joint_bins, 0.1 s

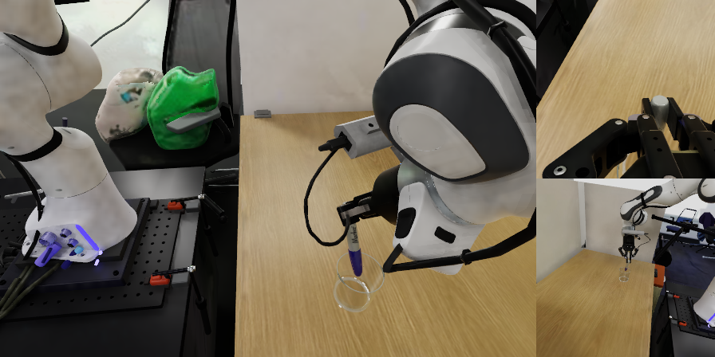R joints -27 26 0 -105 25 99 31, 501 -139 191, -21 59 -78, 94 34 0, 19. Camera 338 -456 529, 7 77 -63, 100 -9 -1

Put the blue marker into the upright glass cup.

128 132 128 130 128 130 127 0
